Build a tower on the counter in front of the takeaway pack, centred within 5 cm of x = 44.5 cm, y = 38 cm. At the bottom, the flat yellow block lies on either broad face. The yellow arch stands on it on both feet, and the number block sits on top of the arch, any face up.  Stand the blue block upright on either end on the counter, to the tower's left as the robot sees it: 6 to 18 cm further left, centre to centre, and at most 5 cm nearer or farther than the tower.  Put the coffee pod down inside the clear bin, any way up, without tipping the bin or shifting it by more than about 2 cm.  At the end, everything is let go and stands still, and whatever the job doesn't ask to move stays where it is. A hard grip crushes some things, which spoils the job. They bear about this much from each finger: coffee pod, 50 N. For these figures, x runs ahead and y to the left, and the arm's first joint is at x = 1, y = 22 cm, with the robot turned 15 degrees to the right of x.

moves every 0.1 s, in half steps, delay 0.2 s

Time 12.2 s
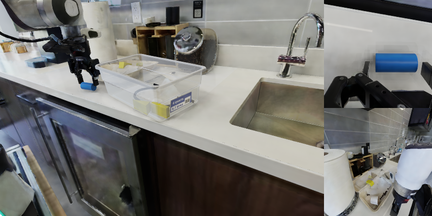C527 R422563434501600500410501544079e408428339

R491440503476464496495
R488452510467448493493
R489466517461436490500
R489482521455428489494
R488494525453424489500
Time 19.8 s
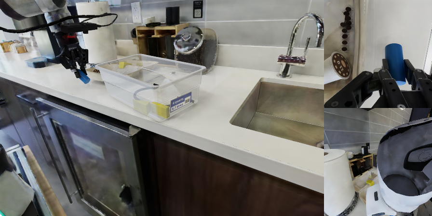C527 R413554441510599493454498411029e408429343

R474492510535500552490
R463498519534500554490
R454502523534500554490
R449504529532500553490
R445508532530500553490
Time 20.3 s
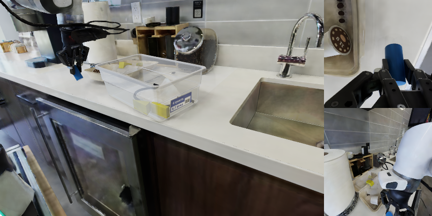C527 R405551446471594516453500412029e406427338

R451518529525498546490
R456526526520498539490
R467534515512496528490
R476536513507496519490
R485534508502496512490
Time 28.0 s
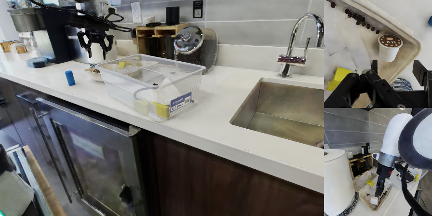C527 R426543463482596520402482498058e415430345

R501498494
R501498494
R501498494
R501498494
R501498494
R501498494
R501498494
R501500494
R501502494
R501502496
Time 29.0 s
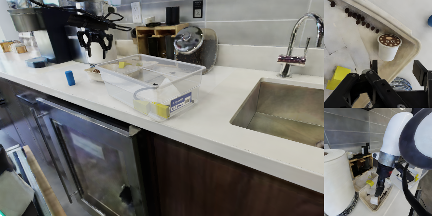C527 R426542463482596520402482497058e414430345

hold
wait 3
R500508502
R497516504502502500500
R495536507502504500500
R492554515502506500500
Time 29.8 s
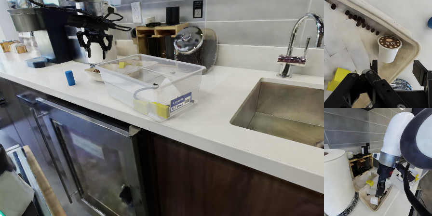C527 R426543462482596519402482497058e414430345

R487568520502508500500
R484578528502508500500
R481574530502508500500
R483568530502506502500
R486556528
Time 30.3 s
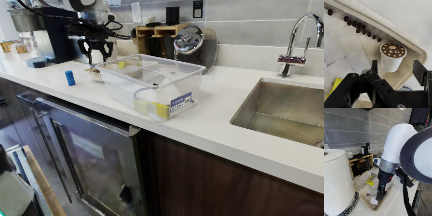C527 R425553462483597520401483499058e417431348

R490548527
R492540525
R492534525
R492528523
R492522523
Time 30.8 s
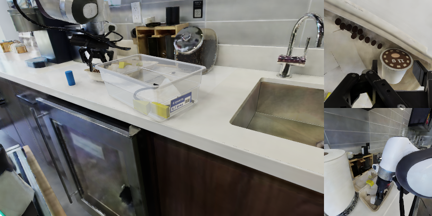C527 R424559463483596520402482499058e420434352

R495516521
R495514521
R497512522
R495512521
R495510519
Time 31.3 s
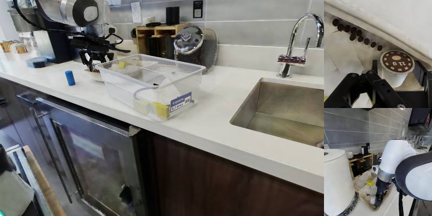C527 R424561463483596520402483500058e421435354

R496508516
R500504512
R503500507
R504498503
hold
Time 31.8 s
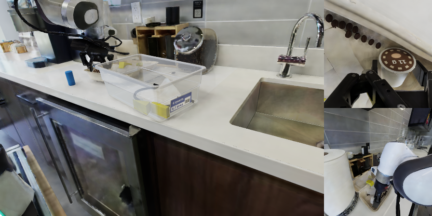C527 R423562466483596521402482501058e421435355

R498496498
R499498496
R499498496
R499498496
R499498496
R499498496
R499498496
R499498496
R499498496
R499498496
R499498496
R499498496
R499498496
R499498496
R501498496
R501498496
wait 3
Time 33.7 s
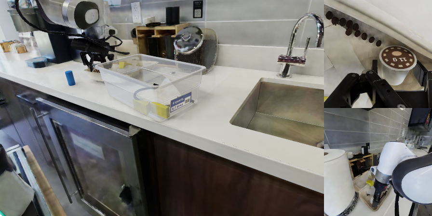C527 R423562466483596521402482501058e421436355

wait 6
R502500500500500500460
R502500500500500500460
R502500500500500500460
R500500502500500500460
R500500502500500500460
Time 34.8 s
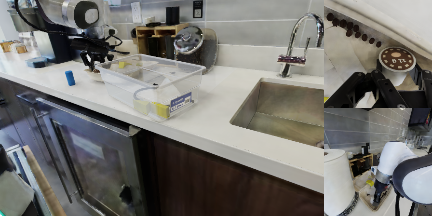C527 R423562465483596521402482501045e421435355

R500500502500500500460
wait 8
R500494502
R500486502
R500460502
R500436500
R507404493500496500490
R512382486502494500490
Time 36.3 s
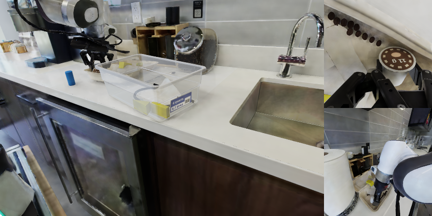C527 R423558465484596520401483500045e419433351

R529372466502484498490
R542370450503476496490
R557378430505468497490
R567388419505464495490
R577410406507458495490
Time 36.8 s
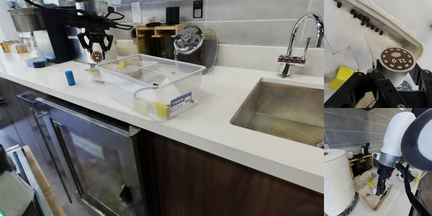C527 R431536458485597519402487488045e411428340

R580430397507456493490
R584460387507454493490
R587480382507452493490
R587494380507450493490
R587498380507450495490
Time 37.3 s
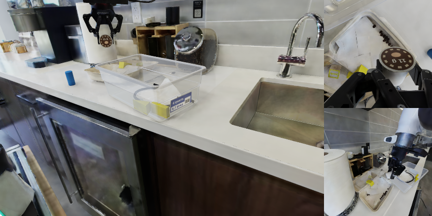C527 R449525439486598516408493461045e404426328

R579512391509452495490
R574524402509456495490
R553558429507464495490
R540586451505472495490
R523614479505480495490
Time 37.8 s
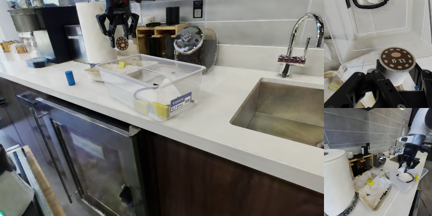C527 R463529420485598514422497438045e403425324

R516634498505486497490
R510636512504490499490
R505630521504494499490
R498608526504496501490
R496590530506498501490
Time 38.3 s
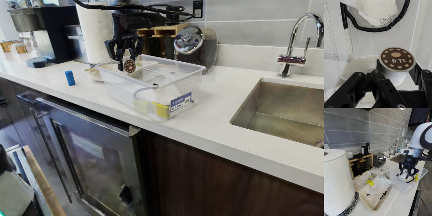C527 R466548416486598513426499432045e408426327

R494566527506498501490
R496548526506500501490
R497532522506500501490
R499522520506500501490
R499514518506500499490
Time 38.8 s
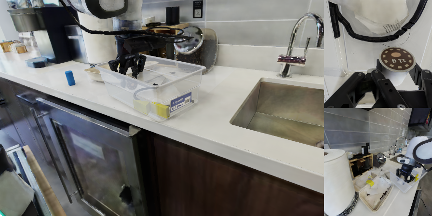C527 R465560418486598512427498432045e415427334

R499510518506500499490
R500510516506500499490
R500510516506500501490
R500510514506500501490
R500510512
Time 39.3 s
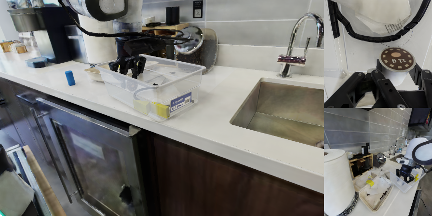C527 R465561419486598513427499431045e416427335

R501508508
R501504504
hold
hold
hold
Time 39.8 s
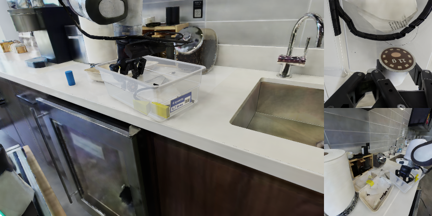C527 R464562420486598515427500431045e417428336

hold
hold
hold
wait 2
R500498500500500500514
R500498500500500500514
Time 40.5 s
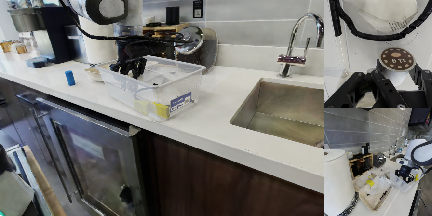C527 R465562420486598515427500431045e417428336

R500498500500500500514
R500498500500500500508
hold
hold
hold
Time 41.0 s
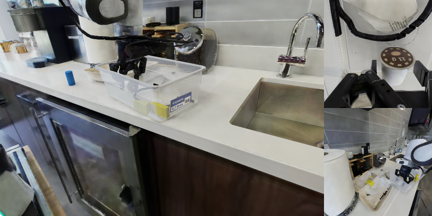C527 R465562420486598515427500431060e416427335

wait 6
R500488498
R503478496
R505452493
R508428487
R518408474496500501493
R526398461492498501493
R544410436480496499489
R561426416472494500494
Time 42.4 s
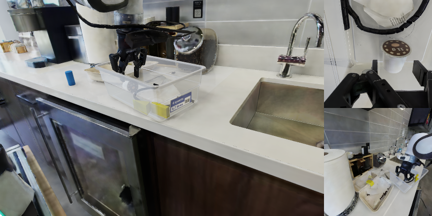C527 R467549419484598515428499431051e412426330

R578452397460492500490
R590470388453492501494
R596482385449490502491
R600492388447490504495
R596508397451490505492
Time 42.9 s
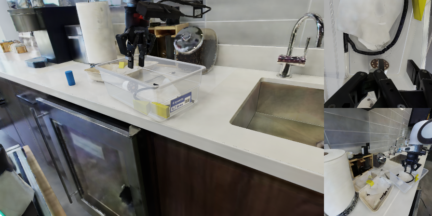C527 R478539401484599494433485427038e412426327

R592520403453490503500
R575534416461492504500
R562542426465492503500
R547538446475494502500
R534530461482494501500
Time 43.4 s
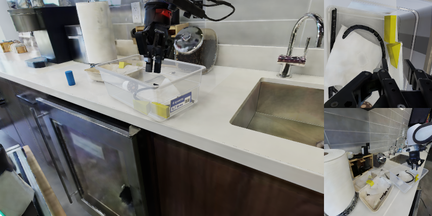C527 R492541383483594469437466430030e420427332

R524518477488496502500
R519508485490498500500
R516502490492498501500
R515502492494498499500
R515504492494498499500
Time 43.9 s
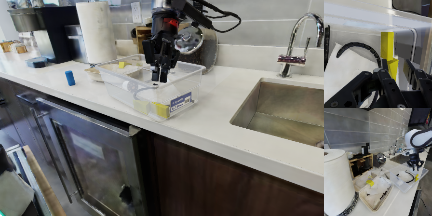C527 R494544379483591463439461431030e424429334

R515504492494498499500
R511504494
R509504497
R504504501
hold
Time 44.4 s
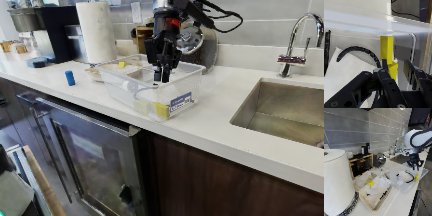C527 R496544378483591461439459432030e425429335

hold
R498498502
hold
hold
hold
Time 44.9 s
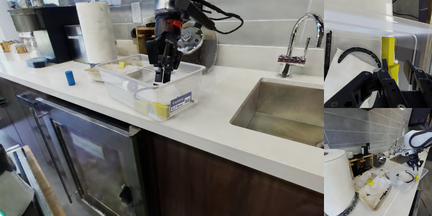C527 R496545378483590461440459432030e426430335

hold
R497504495
R497510493
R494528485
R491546478
R488566472
R486578470
R488576470
R488568472
R491554478
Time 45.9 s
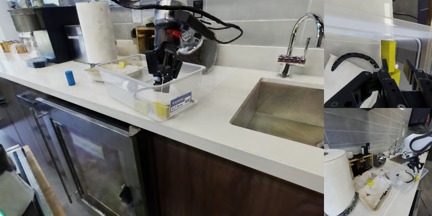C527 R495553374482590460440458432030e427430336

R492542485
R496528489
R497522491
R499516494
R499514496
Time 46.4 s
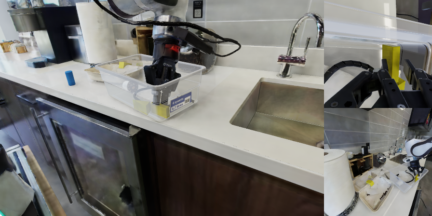C527 R494559372482590459440457432030e429431336

R499512496
R499512496
R499510496
R499506496
hold
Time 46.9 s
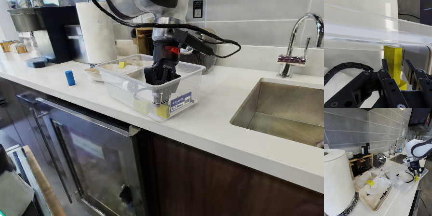C527 R494561371483590460440459432030e429431336

R498498502
R497494504
R498494502
R498494500
R498496498
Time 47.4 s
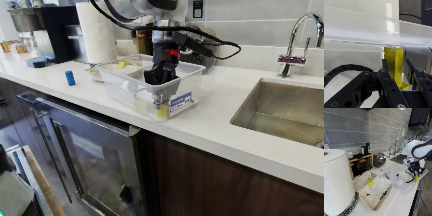C527 R494561371483590461439459432030e429430336

R498498498
hold
hold
hold
hold
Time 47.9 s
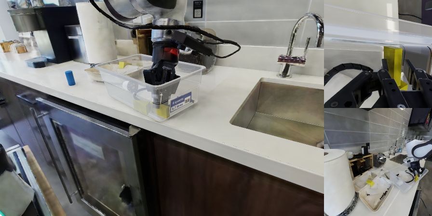C527 R494561371484591461439460432030e428430336

R500500500500500500470
R500498500500500500470
R500498500500500500473
R500500500500500500482
R500500500500500500483
R498502500500500502484
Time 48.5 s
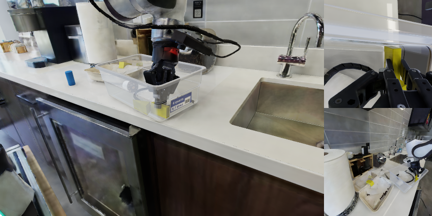C527 R494560371484591461439460432016e428430336

R498502500500500502484
R500496502
R501490504
R504468513
R507446521
R511412536
R513386550
R511366560
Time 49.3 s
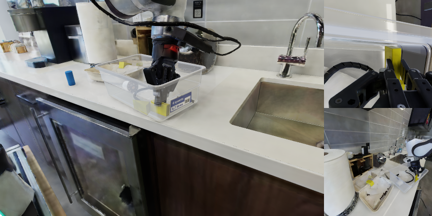C527 R495554372485590460439459432016e426429335

R508358568
R493366570504502501490
R481380574506502499490
R450410577511504494490
R423432579514508488490
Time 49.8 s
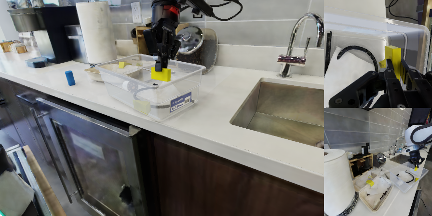C527 R495533381487591460438461432016e420428333

R393456581517510482490
R371472578519510479490
R361484574522510475490
R358490572524510473490
R360490568527512472490
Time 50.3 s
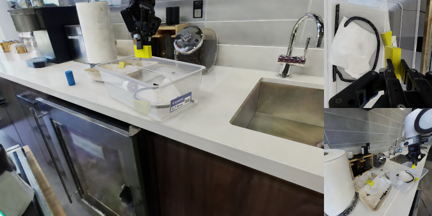C527 R478524396496595468432474432016e409426327

R362490568527512472490
R364496568529512468490
R368500571529514466490
R372516572534514463490
R375526574537516459490
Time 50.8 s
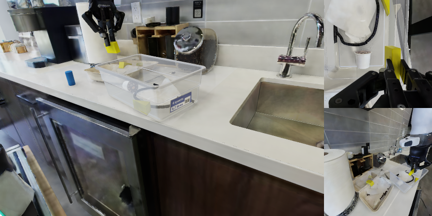C527 R453522410514597482425499434016e395426318

R384542573539518453490
R394550573540518447490
R411564565541518445490
R424576559541518443490
R453594545543520446490
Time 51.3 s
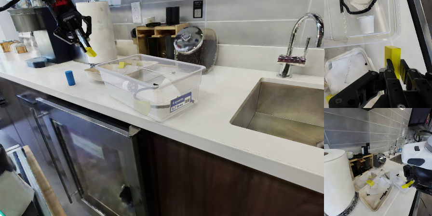C527 R429530425542591502424536445016e383428314

R472606538542518448490
R488586528529514466490
R492588525526512474490
R494586527526510478490
R492568527521508483490
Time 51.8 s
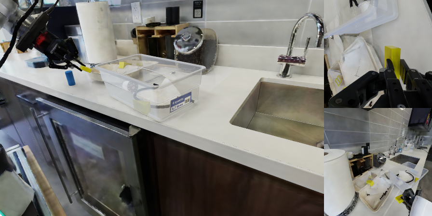C527 R423548428572568514439572465016e371433324

R490560527516506488490
R489548531516504488490
R491536535513500492490
R491526535509498493490
R491514535507498497490
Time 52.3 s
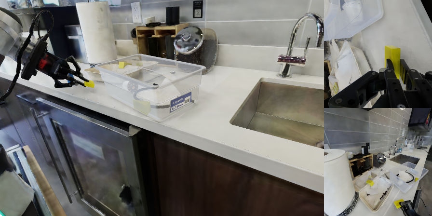C527 R423560427577561515444578473015e365437333

R489506535506498499490
R487500534506498501490
R485498532506498503490
R483498530506498503490
R483498530505498505490
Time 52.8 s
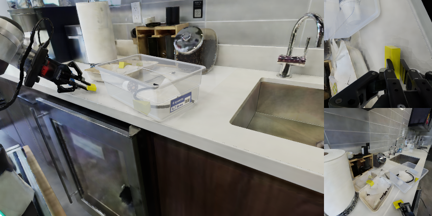C527 R424562428579559516446580474015e360441335

R483498530505500505490
R486498526
R491498517
R495500507
hold
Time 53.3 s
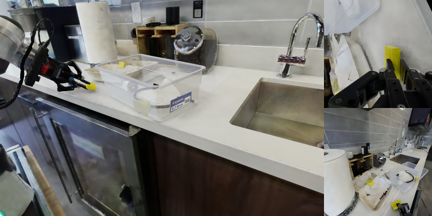C527 R422562431578559518445580475015e360441336

R498502498
R499502496
hold
hold
hold
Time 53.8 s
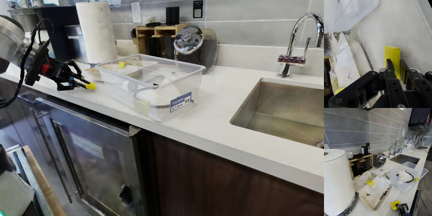C527 R422562432578560518445580476015e360441337

R502498498498498500514
R502498498498498500505
R504496499498498500510
R504494499
R502494498498498500505
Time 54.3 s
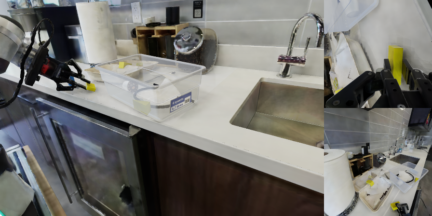C527 R422562432578560518445580476022e360441337

R498494498
R491494493
R483494489
R474484486498498500508
R471472479498500500508
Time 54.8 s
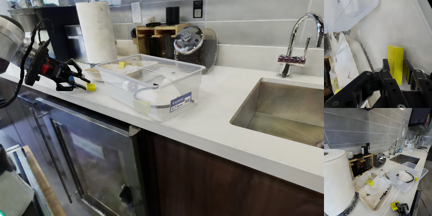C527 R421562432578560518445580476027e360441335

R475452480497504504509
R479438481497508508500
R495434493495516521505
R510436503495524534500
R527446522493532547505
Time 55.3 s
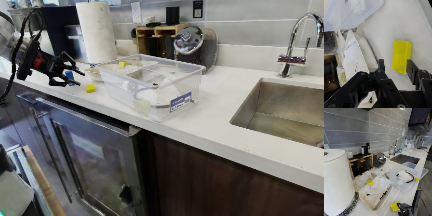C527 R417553432578559519444580479039e363438331

R539456534494538556500
R544466541492542564505
R544470545492544566500
R545474551494542568500
R544476557494542568500
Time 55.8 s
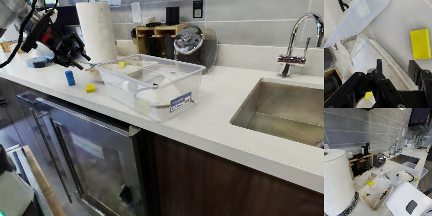C527 R425541439562578504422562496047e382430333

R548482572494540566500
R550488584496540568500
R557502604498542568500
R564518613496542568500
R565530619494542564500
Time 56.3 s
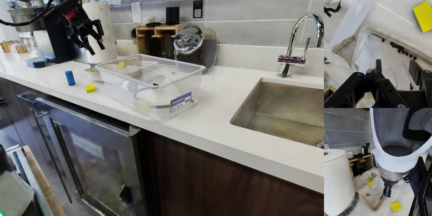C527 R438532454527596495406528522047e418433345

R562534625493540562500
R553534619492536555500
R544532610490534551500
R530530585490526541500
R517528563489520531500
